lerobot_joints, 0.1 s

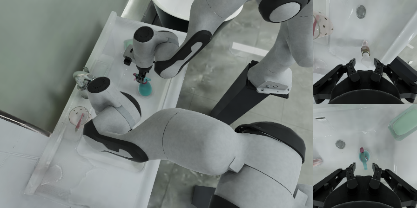R joints 21 31 -3 -117 0 150 -20, 580 -148 37, 6 -1 -100, -13 -99 1, 56. L joints -19 28 1 -106 13 125 -3, 587 183 106, -8 22 -97, -93 -38 -1, 64. Camera 380 313 963, 10 -33 -94, -96 -28 0
{"right_j1.pos": 21.0, "right_j2.pos": 30.6, "right_j3.pos": -3.3, "right_j4.pos": -116.8, "right_j5.pos": 0.2, "right_j6.pos": 150.3, "right_j7.pos": -19.6, "right_grip.pos": 66, "left_j1.pos": -18.8, "left_j2.pos": 28.3, "left_j3.pos": 1.5, "left_j4.pos": -105.8, "left_j5.pos": 12.5, "left_j6.pos": 124.7, "left_j7.pos": -2.6, "left_grip.pos": 75}

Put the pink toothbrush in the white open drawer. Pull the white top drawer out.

{"right_j1.pos": 27.5, "right_j2.pos": 21.8, "right_j3.pos": -7.2, "right_j4.pos": -127.1, "right_j5.pos": -7.0, "right_j6.pos": 153.2, "right_j7.pos": -11.7, "right_grip.pos": 19, "left_j1.pos": -19.0, "left_j2.pos": 29.9, "left_j3.pos": 1.3, "left_j4.pos": -96.3, "left_j5.pos": 12.1, "left_j6.pos": 117.6, "left_j7.pos": -1.4, "left_grip.pos": 45}
